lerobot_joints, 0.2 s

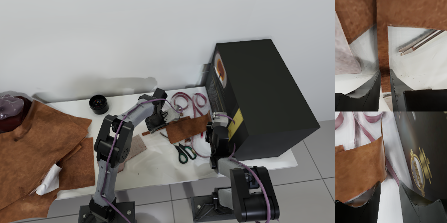R joints 0 76 13 38 7 4, 328 -248 63, 90 -12 -41, -14 -99 -1, 26. L joints -29 126 94 -52 7 45, 366 33 14, 3 -15 -99, -96 -27 1, 13. Camera -90 -13 948, 51 -3 -86, -7 -100 -1
{"right_j1.pos": -0.2, "right_j2.pos": 75.8, "right_j3.pos": 13.1, "right_j4.pos": 38.2, "right_j5.pos": 6.9, "right_j6.pos": 3.9, "right_grip.pos": 30, "left_j1.pos": -29.2, "left_j2.pos": 126.4, "left_j3.pos": 94.2, "left_j4.pos": -52.2, "left_j5.pos": 6.9, "left_j6.pos": 45.1, "left_grip.pos": 15}

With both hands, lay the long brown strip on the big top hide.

{"right_j1.pos": -1.0, "right_j2.pos": 82.4, "right_j3.pos": 18.4, "right_j4.pos": 41.1, "right_j5.pos": 4.6, "right_j6.pos": 1.8, "right_grip.pos": 30, "left_j1.pos": -28.8, "left_j2.pos": 126.0, "left_j3.pos": 93.0, "left_j4.pos": -51.9, "left_j5.pos": 6.6, "left_j6.pos": 46.7, "left_grip.pos": 0}
